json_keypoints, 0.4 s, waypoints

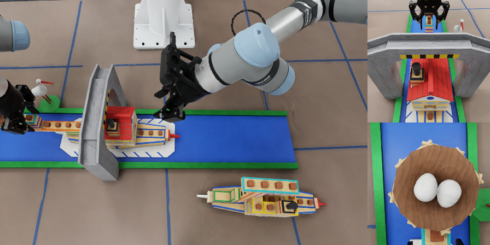R 504 -414 120, 0 1 -100, -100 8 0, 57. L 536 -28 240, -6 -63 -78, -100 9 0, 58. Camera 845 -9 791, -42 7 -91, 8 100 5
{"right": {"points": [504.4, -415.8, 240.4, 542.3, -417.6, 120.2, 465.5, -411.3, 120.6]}, "left": {"points": [543.2, 47.0, 333.6, 497.7, -25.0, 240.6, 575.0, -31.7, 240.3]}}

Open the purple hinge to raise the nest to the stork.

{"right": {"points": [504.2, -416.5, 239.1, 542.3, -417.7, 118.9, 465.3, -411.6, 119.3]}, "left": {"points": [544.4, 51.9, 338.8, 498.8, -20.2, 245.8, 576.5, -26.9, 245.6]}}
